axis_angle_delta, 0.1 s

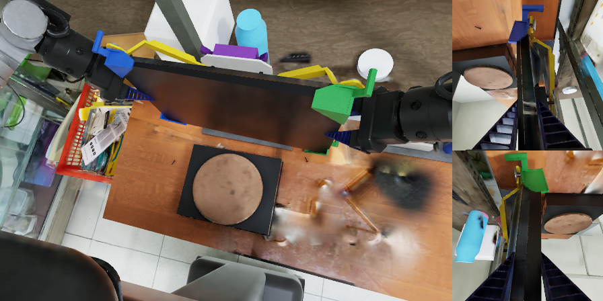R 404 -230 220, 8 66 -75, -100 3 -7, 38. L 439 189 221, -5 -56 -82, 99 -15 5, 27. Camera 179 -173 854, 22 23 -95, 18 -96 -20

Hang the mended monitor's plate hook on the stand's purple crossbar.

right position: 0.0 0.0 0.1; rotation: 0.93 -0.30 0.19 0.2; gripper: 0.0
left position: 0.0 0.0 0.0; gripper: 0.0
